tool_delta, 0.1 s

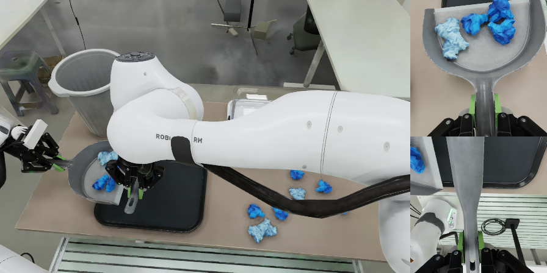R -171 607 301, -14 95 -29, 99 12 -9, 21. L -445 707 443, 59 81 -5, -9 0 -100, 27. Camera 823, 0 79 62, 100 0 0

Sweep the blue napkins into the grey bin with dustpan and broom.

R500503501500500500479 L502502496500501499474
